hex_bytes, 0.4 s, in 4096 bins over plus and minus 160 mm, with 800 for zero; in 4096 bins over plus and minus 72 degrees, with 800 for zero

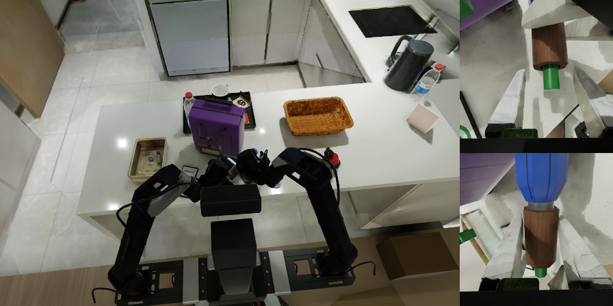R 7 954 543, -39 74 54, 52 66 -53, 35. L -31 942 496, 38 73 57, 78 8 -63, 49. Camera 1018, -2 83 55, 100 2 0

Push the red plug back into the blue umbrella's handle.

800800800800800800FFF5E673A6648B08637247FD
